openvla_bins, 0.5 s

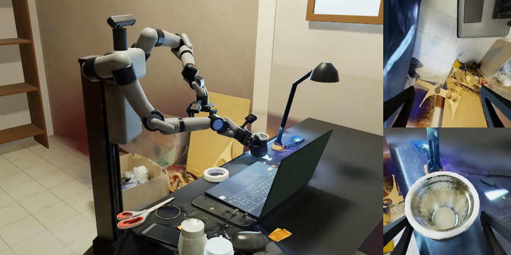R 303 68 1706, 82 36 44, 34 32 -89, 89. L 48 -27 1737, -1 94 33, -93 -13 34, 89. Camera 722, 0 -94 -34

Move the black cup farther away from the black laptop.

102 122 114 128 128 128 255 128 128 128 128 128 128 253
